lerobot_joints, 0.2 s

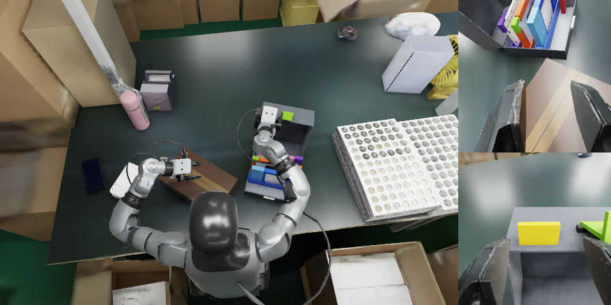R joints -76 -47 38 17 91 31 -59, 475 -193 265, 89 -29 -36, -30 -95 1, 60. L joints -54 75 -22 -15 -41 24 -65, 278 78 238, 15 -82 -55, -95 2 -30, 36. Camera -131 -30 1120, 47 0 -88, -5 -100 -2
{"right_j1.pos": -76.3, "right_j2.pos": -47.1, "right_j3.pos": 37.9, "right_j4.pos": 17.3, "right_j5.pos": 91.0, "right_j6.pos": 30.7, "right_j7.pos": -59.0, "right_grip.pos": 75, "left_j1.pos": -53.7, "left_j2.pos": 74.7, "left_j3.pos": -22.3, "left_j4.pos": -15.5, "left_j5.pos": -41.3, "left_j6.pos": 24.4, "left_j7.pos": -64.6, "left_grip.pos": 46}

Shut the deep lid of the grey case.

{"right_j1.pos": -77.3, "right_j2.pos": -47.0, "right_j3.pos": 37.7, "right_j4.pos": 17.2, "right_j5.pos": 90.5, "right_j6.pos": 30.3, "right_j7.pos": -58.9, "right_grip.pos": 75, "left_j1.pos": -53.7, "left_j2.pos": 74.7, "left_j3.pos": -22.3, "left_j4.pos": -15.5, "left_j5.pos": -41.3, "left_j6.pos": 24.4, "left_j7.pos": -64.6, "left_grip.pos": 46}
